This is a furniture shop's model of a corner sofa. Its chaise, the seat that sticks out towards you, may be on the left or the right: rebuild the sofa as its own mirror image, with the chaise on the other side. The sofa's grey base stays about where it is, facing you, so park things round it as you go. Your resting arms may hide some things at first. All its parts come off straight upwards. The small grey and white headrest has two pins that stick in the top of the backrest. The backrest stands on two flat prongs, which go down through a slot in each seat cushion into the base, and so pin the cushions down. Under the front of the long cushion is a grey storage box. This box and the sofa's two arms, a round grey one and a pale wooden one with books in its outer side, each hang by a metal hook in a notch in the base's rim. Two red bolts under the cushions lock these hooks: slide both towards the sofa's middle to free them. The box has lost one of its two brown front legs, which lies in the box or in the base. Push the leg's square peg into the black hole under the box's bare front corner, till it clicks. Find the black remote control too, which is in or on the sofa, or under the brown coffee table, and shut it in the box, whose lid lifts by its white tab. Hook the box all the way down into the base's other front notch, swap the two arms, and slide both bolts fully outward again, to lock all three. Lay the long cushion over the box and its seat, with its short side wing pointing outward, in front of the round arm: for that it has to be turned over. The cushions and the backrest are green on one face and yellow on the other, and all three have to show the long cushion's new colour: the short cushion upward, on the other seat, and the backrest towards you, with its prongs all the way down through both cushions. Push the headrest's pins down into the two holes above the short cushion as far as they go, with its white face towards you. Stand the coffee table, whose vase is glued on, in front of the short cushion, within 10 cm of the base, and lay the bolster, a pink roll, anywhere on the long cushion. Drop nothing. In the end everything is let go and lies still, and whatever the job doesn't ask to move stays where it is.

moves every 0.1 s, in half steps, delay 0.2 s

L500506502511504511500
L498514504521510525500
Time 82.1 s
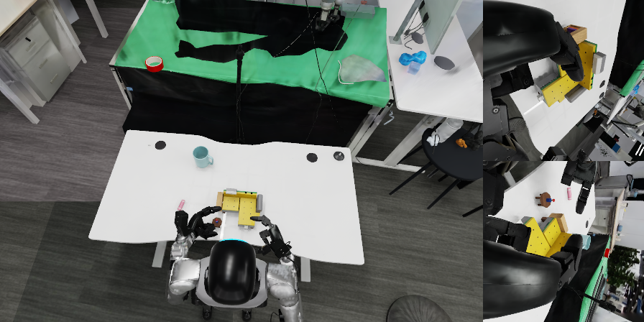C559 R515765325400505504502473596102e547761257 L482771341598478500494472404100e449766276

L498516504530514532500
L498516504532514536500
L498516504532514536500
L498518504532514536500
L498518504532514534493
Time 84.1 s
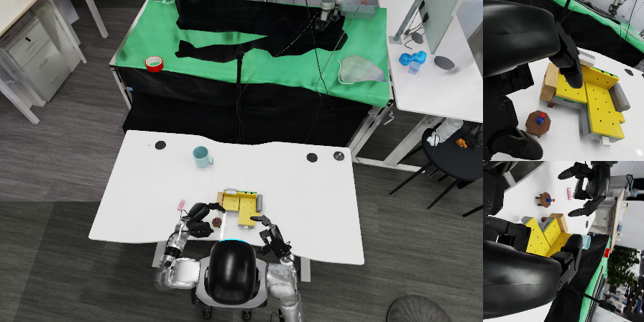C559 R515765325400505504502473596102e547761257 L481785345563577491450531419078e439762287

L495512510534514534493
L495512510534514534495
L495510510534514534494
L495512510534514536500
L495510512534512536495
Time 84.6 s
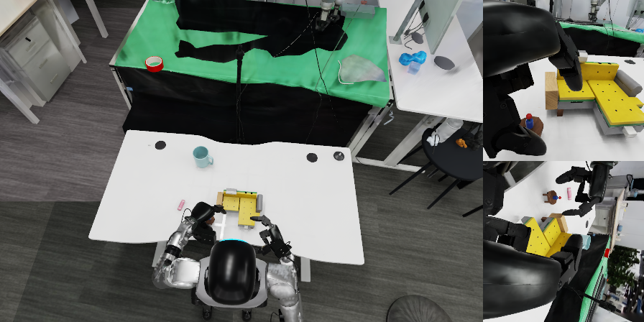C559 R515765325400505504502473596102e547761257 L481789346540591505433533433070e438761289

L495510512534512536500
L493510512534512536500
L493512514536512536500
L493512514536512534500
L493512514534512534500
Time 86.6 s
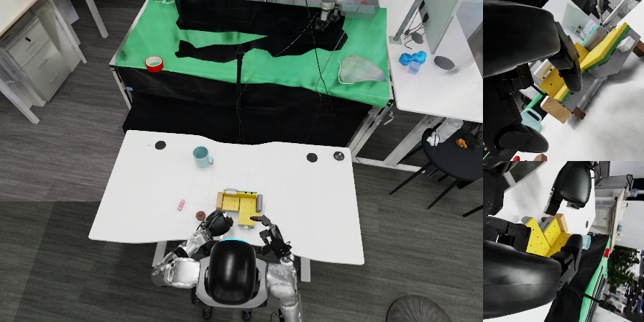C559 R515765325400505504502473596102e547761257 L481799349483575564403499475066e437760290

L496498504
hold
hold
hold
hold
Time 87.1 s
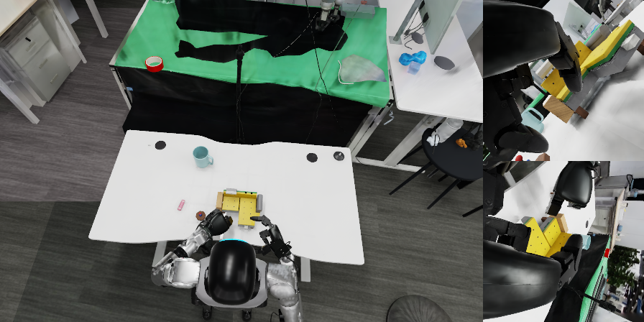C559 R515765325400505504502473596102e547761257 L480798350482574565404500474066e436759291

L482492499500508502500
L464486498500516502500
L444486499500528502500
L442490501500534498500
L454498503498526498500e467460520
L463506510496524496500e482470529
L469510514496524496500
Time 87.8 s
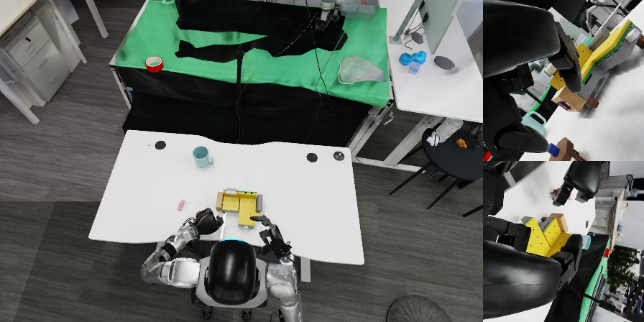C559 R515765325400505504502473596102e547761257 L470796350491573568401498489066e430753292

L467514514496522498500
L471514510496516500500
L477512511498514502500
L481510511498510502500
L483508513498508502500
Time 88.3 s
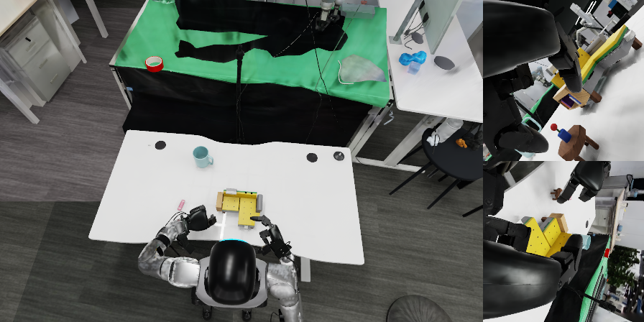C559 R515765325400505504502473596102e547761257 L464797354505573568400501506066e428749298

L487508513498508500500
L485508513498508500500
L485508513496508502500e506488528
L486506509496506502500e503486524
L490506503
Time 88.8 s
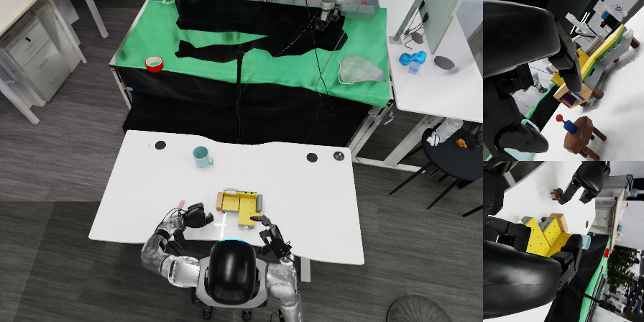C559 R515765325400505504502473596102e547761257 L462797357511573568401502514066e430748303

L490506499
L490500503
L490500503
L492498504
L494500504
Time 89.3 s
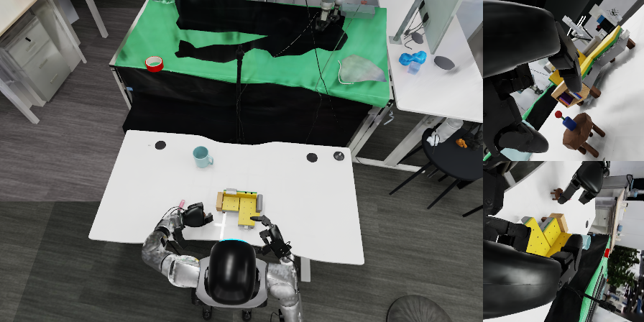C559 R515765325400505504502473596102e547761257 L462798357513574566401502517066e430747305

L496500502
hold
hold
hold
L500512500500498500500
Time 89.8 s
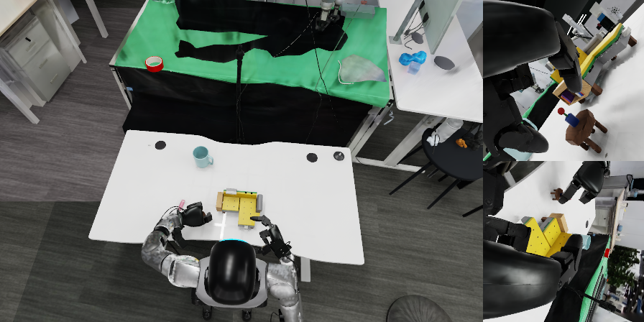C559 R515765325400505504502473596102e547761257 L461798358511574566401501516066e430747306

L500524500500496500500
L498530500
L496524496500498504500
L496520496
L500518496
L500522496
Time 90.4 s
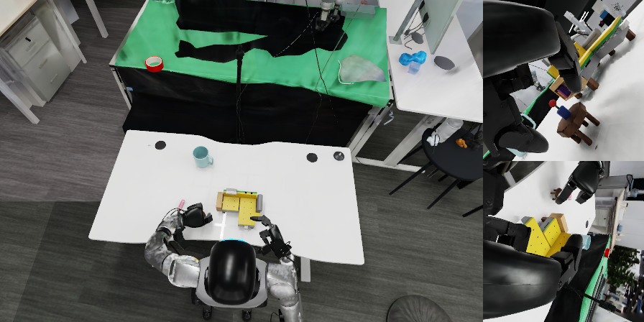C559 R515765325400505504502473596102e547761257 L461802358510574567401501513066e432749306

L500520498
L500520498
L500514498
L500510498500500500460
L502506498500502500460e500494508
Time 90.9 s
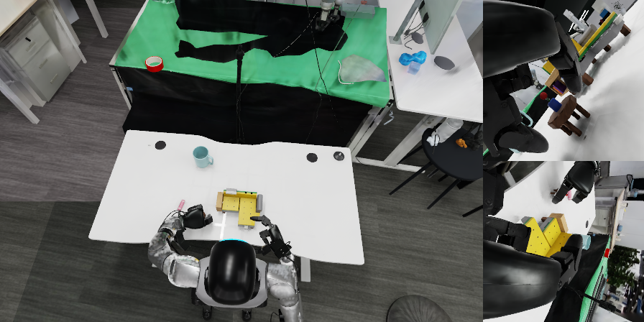C559 R515765325400505504502473596102e547761257 L461805358509574567401501513066e435751307

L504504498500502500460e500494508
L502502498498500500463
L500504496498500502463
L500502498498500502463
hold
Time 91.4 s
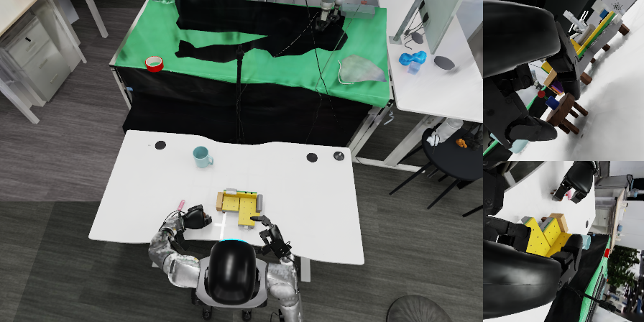C559 R515765325400505504502473596102e547761257 L461806358510573567401501513041e435751308

hold
hold
hold
L504486500502504498490
L506470500504506496490
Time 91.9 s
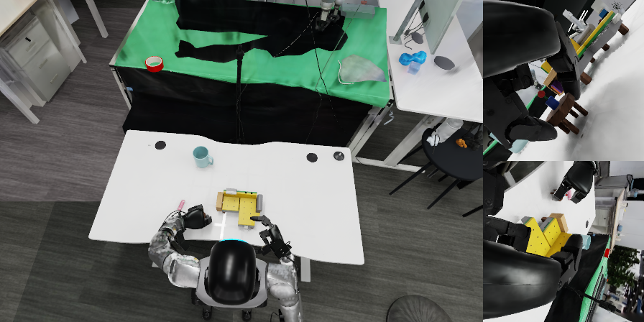C559 R515765325400505504502473596102e547761257 L461806358509574567401501513041e434750308

L500454496502502498490
L493446490498496500490
L488466467
L489488453
L487502453504502496490
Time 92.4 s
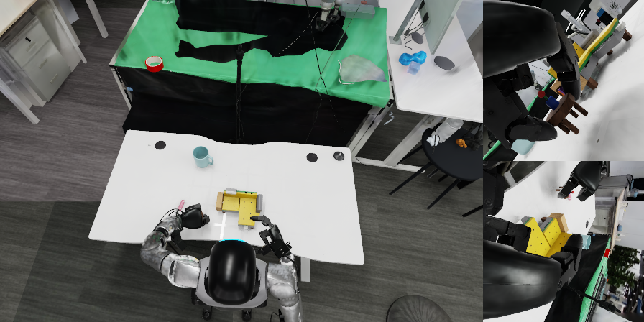C559 R515765325400505504502473596102e547761257 L458800355508575566401499514041e429746305

L493496476506502496490
L493498482506502498490
L491504482
L489506483
L496508492
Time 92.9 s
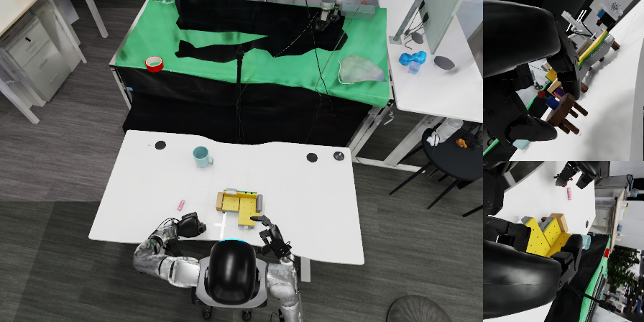C559 R515765325400505504502473596102e547761257 L456801346509575565401500514041e425744299

L496512498
L496514500
L498514500
L498514500
L498514502
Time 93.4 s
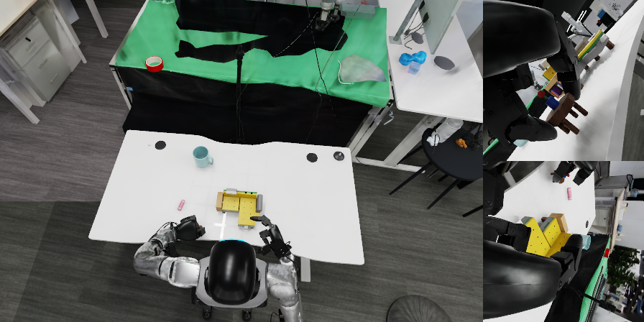C559 R515765325400505504502473596102e547761257 L455804345509575566401500514041e426746298

L498510502
L498506502
hold
hold
hold
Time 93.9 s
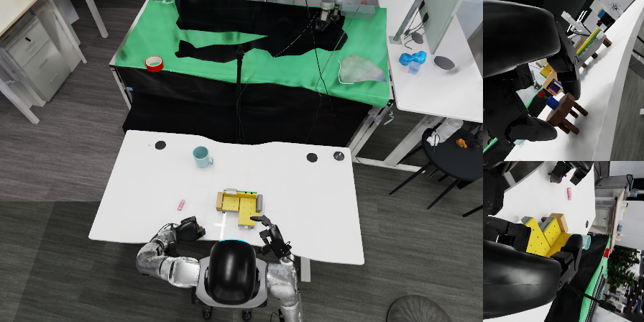C559 R515765325400505504502473596102e547761257 L455806344509575566401501514041e427747298

hold
L500500500502500500526
L500500500502500500526
L500500500500500500523
L500498502500500498515
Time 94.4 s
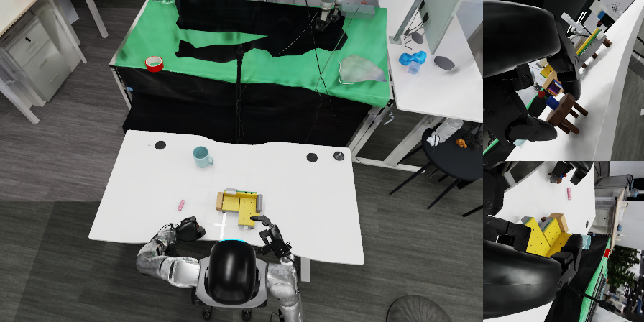C559 R515765325400505504502473596102e547761257 L455806345510574567401500514044e427748298

L500498502500500498510
L500498502500500498508
L502498502500500500507
L502498500500500500506
L502500500500500500505
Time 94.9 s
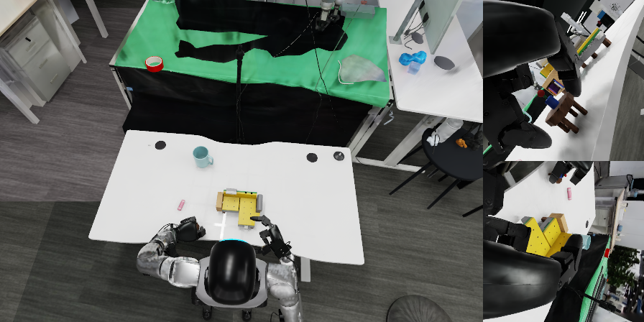C559 R515765325400505504502473596102e548761257 L454806345510574567401500514056e427748298

R505506518497502488500 L502484500502502498505
R512514535495504476500 L502468498502504498505
R517520553492508462489 L506452502500502498505
R521522559490510459489 L506446504500496500505
R521522555490510461481 L523444517508496496506
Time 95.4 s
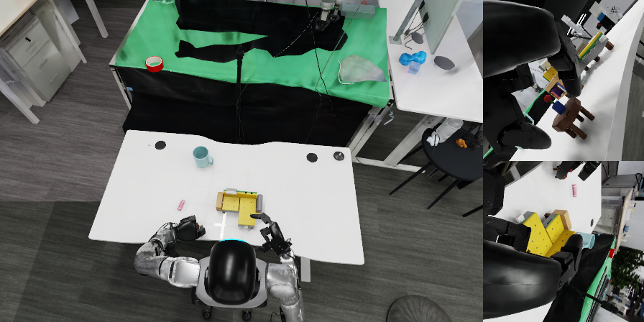C559 R516766329401513504500474597101e549762260 L454803345511573567401501515056e426746298

R521522549490508465485 L536440532520498491505
R516518541490508469491 L544446538523500489505
R516516539492508470485 L546446539526498493506
R516516541492508470487 L552446541526498493506
R518518543492506468491 L560446541526498493506
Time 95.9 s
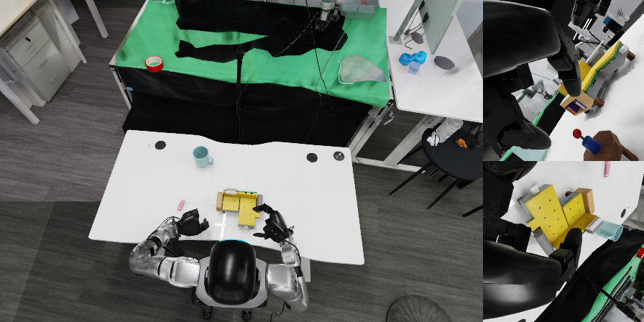C559 R519771339408539507499481598082e554763271 L460791349512567573401503514057e423741297

R518520543492508468486 L562450541526498495507
R518520541490508469488 L564452538526498495507
R518520543492508468491 L566454538526498497506
R521518545492508468485 L566460540524496497507
R523520545492508468487 L567462542524496499506
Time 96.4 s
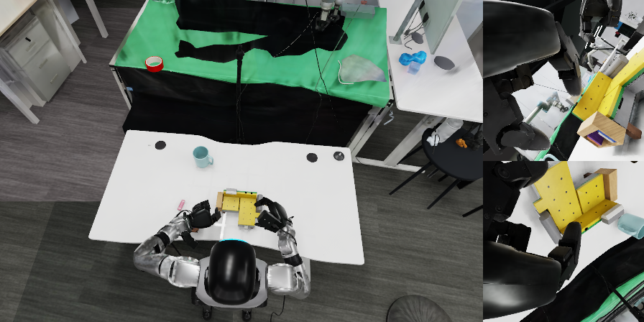C559 R522774348419559507498486599063e557763282 L473782358514553584401505513059e426744301

R522518543492508468491 L565468542524496499506
R523518545492510468487 L561478549524496501506
R525516549492510466489 L559486555526494503505
R525516547494510468493 L551492553524494505505e553508549
R527518553494510462500 L535502552522492505505e551500545
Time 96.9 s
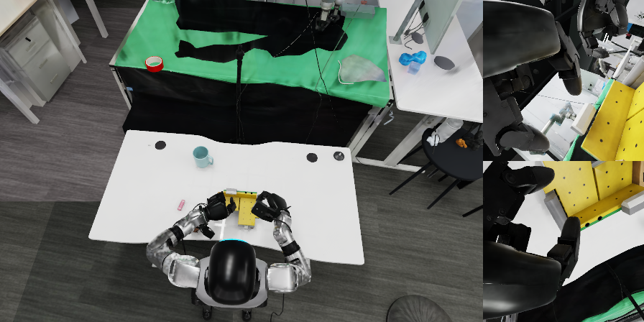C559 R524778357435576505499492600045e558760293 L488776367513539591401505512061e434749308

R529518558492510460500 L523512549520494505505
R525510545494510470500 L514512531512496501505
R524512539496510472500 L507502516508498502505
R522508539497508474500 L500492506506500500505
R521504545498508472500 L508490502e501486514
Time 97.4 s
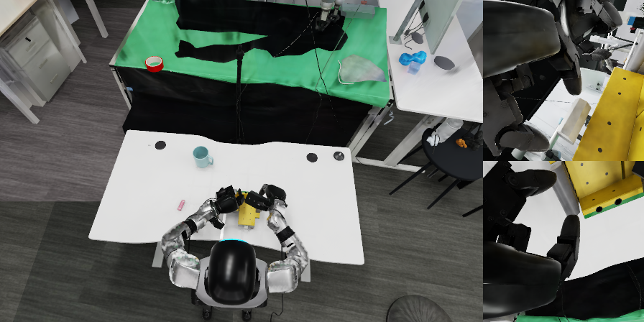C559 R528782366455589502502499600041e555756305 L495778376508528596400501508062e445751316

R520500535499508478500 L508490502e501484516
R518500529499508482500 L506494500
R518496529501506486500
R516492529503506486500 L500494502
R516490529503504486500 L500496502
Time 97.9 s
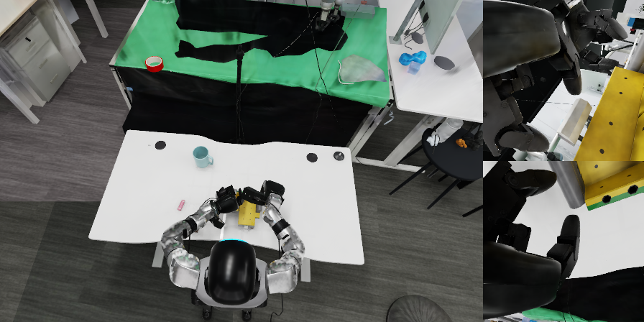C559 R530785371468595499504503600041e552753310 L495778376509526596400500509062e445750317

R512488529505504488500 L502496502
R514488529505504488500
R511488525505504490500
R511484521506504492500 Le498490508
R507484518506502496500 Le498490508
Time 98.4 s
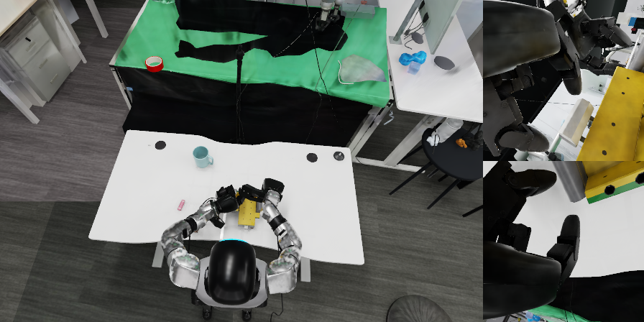C559 R531787374476597497506505600041e550751314 L495777377509525596400501509062e445749318

R507482516506502498500
R505480516506502498500 L496504500
R505478516508502498500
R505480516508502498500
R505486512
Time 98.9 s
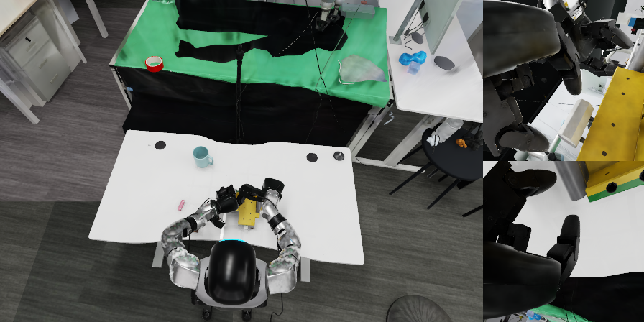C559 R532787375478598497506505600041e549751315 L496777377509525596400501509062e445748319

R504490508
R502494506
R502496502
hold
hold
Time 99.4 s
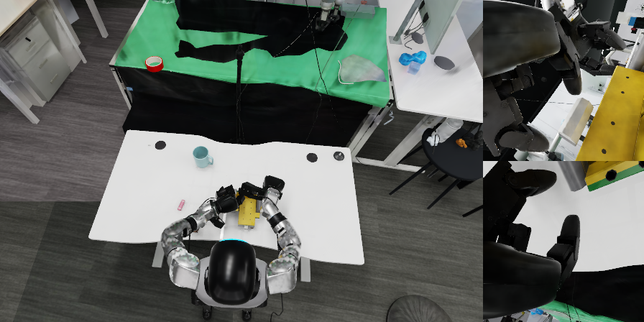C559 R532785377479598499507502600041e549750315 L495777377509525596400501509062e445748319

hold
L500510498
L500520496
L500524496
L500518496
L500516496
L502518496
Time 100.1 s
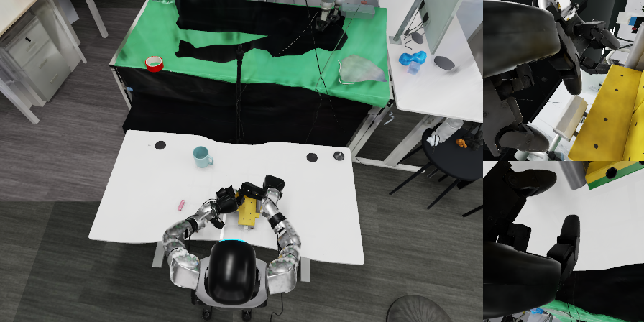C559 R532785377479598500507502600041e549750315 L495780377508525596400501509062e447750318

L504522496
L502522496
L500518498
L500512498498500500460
L500506498498500500460
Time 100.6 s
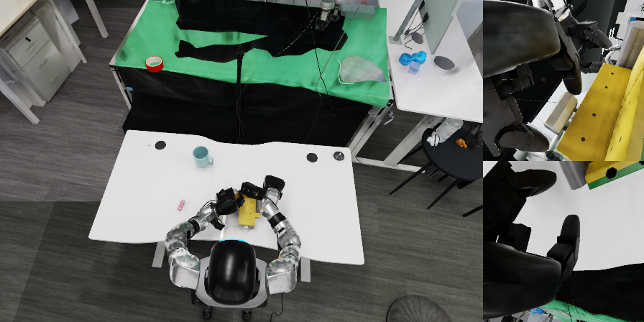C559 R532785377479598500507502600041e549750315 L495783376509525597400500509062e449751318

L502504496498500500460
L502504496498500500460
L502504496498500500460
L502504496498500500460
L502504496
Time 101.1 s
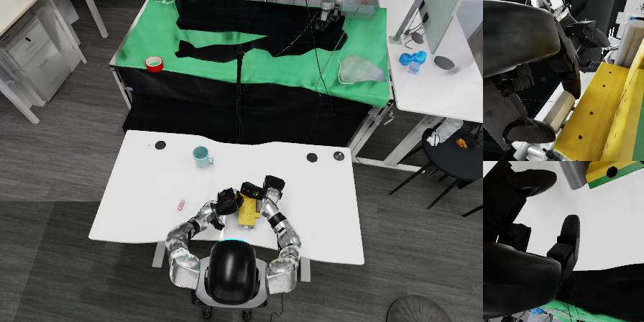C559 R532785377479598500507502600041e549750315 L495783377509525597400500509045e449752318

L502504498
L502504498
L502504498
L502504498
L502504498
L502504498
L502504498
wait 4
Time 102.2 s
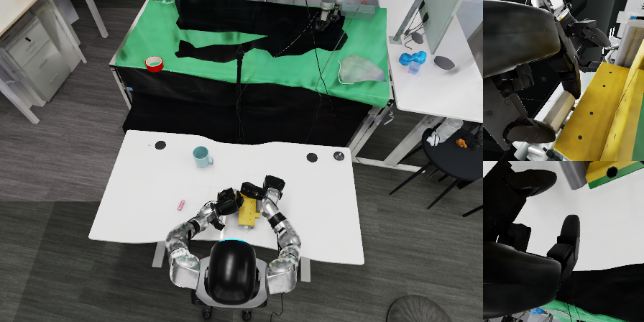C559 R532785377479598500507502600041e549750315 L495783377508525597400501508045e449752317

hold
L500496500496502500490
L502490502492502500490
L504484500492504498490
L504480500
L504472502
L502466506
L500464508506498498490
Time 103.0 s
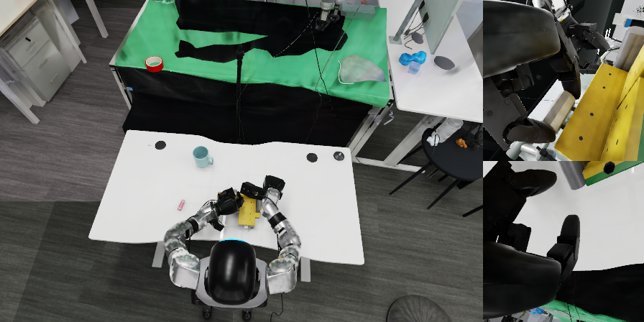C559 R532785377479598500507502600041e549750315 L495783376510531595401500510045e447750318

L499462510506496498490
L499468512506496498490
L499472512506498498490
L497476512508498498490
L499476512508498496490
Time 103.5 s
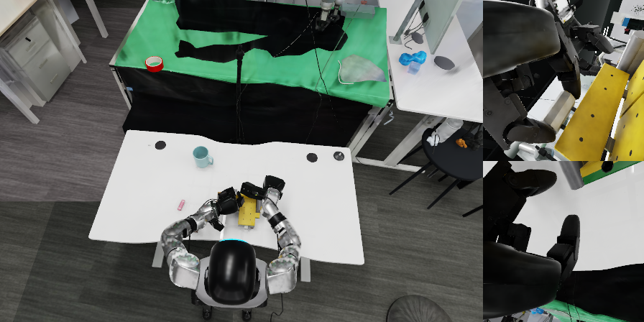C559 R532785377479598500507502600041e549750315 L496781375509533594400499510045e445748318

L499476512508498496490
L497476512508498496490
L499480510506498496490
L498486508
L498492504
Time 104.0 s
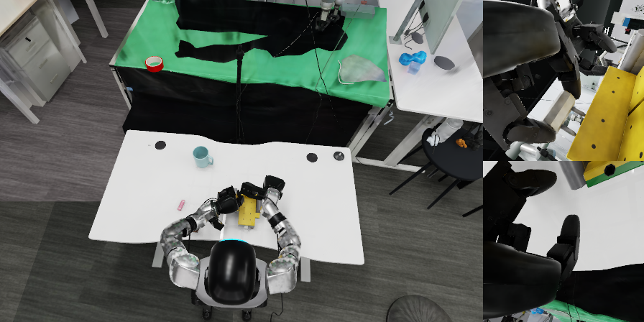C559 R532785377479598500507502600041e549750315 L495779376509531595400500510045e445748319

L498496502
hold
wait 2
L495488490500498498490
L489476479498496496490
L473476455491490490490
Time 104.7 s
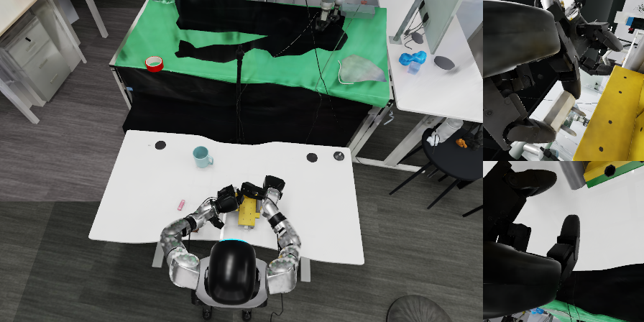C559 R532785377479598500507502600041e549750315 L495778376509530595400501509045e444747318

L468486438487488483490
L481492447489492485490
R480502501 L479492453487488479490
R460504500 L465496452483480475490
R446504501 L451504449476474471490
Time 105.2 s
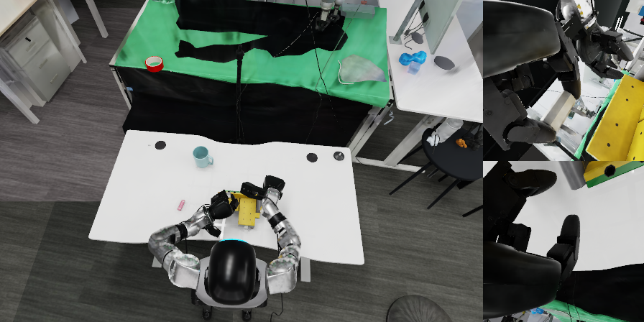C559 R532785377479598500507502600041e549750315 L489775368504535593400508502045e435746313

R442502503 L455500452478474469490
R444502503 L460502460478474469490
R442504501 L458504462476472469490
R446504503 L458508466476472469490
R452506503 L458508468476472469490
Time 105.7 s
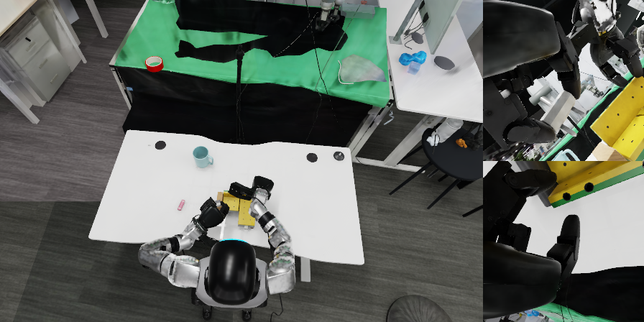C559 R519786377477597499507503600041e540750317 L478776358495551586406527479045e428746303

R466514502 L458510470476474471490
R484522501 L458512472476474471490
R496526502 L458514474476474471490
R496528500 L460514474474472471490
R496520498 L460516474474472471490
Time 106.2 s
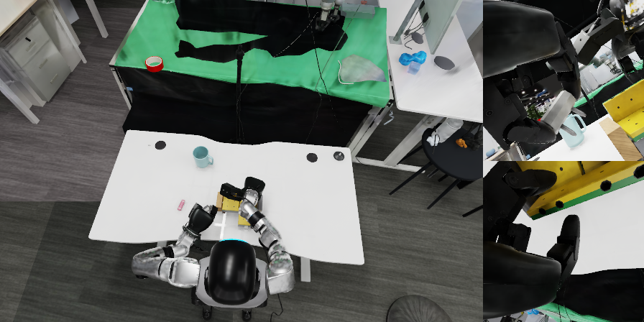C559 R512789377479598500508502600041e532750318 L468778352490567574421540453045e424745295

R496512498 L461516476474474469490
R492504498 L459518478476474471490
R494502498 L461518478476474471490
R492500498500498502461 L461520480474474471490
R492500498500498502461 L461522480474474469490
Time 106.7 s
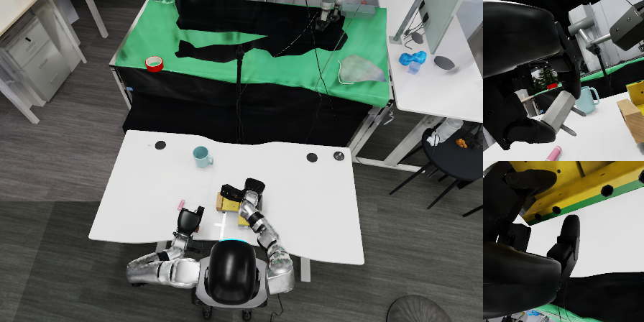C559 R512792377480598500509502600041e531750318 L458781348491581558444544430045e422742289

R492500498500498500475 L459522482474474469490
R496500498500498500489 L459524482474474471490
R498500498500500500489 L455524485476472473490
R498500498500500500489 L455526485476472471490
L453528487474472471490
